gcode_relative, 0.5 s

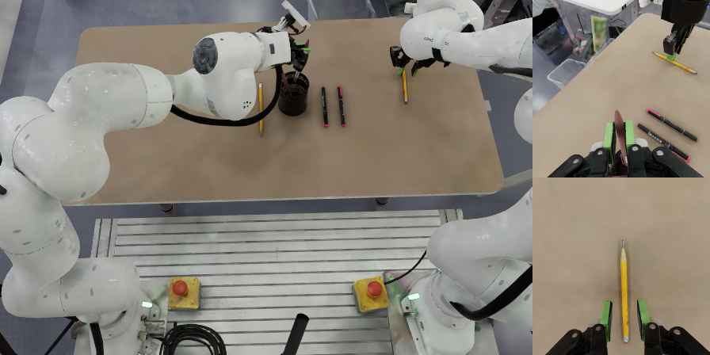R 622 -390 40, 0 1 -100, -9 -100 0, 28. L 579 -78 198, 51 -62 -59, -77 -64 0, 10. Camera -178 18 1119, 41 0 -91, -3 -100 -2

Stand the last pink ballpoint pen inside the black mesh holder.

T1 G91 G1 X-0.5 Y0.5 Z-26.2 A0.0 B0.0 C0.0 S27.7
T2 G91 G1 X-9.2 Y12.1 Z-52.0 A0.0 B0.0 C0.0 S0.0
